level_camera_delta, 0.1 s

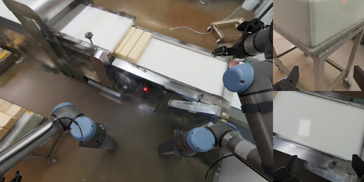R 440 493 451, 4 87 49, 100 1 -10, 88. L -868 1117 -95, -38 39 84, 91 -1 41, 88. Camera 920, 2 89 46, 100 -2 0

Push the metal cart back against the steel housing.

R500500500500500500501 L476547492501511500499
